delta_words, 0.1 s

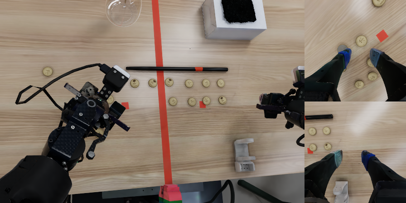R 452 608 166, 0 87 50, 100 0 0, 33. L 36 672 147, 23 92 33, 83 0 -55, 35. Camera 701, 22 95 22, 97 -23 0

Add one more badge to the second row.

R right 0 tipaway 0 L right 3 away 1 cw 1 open 1
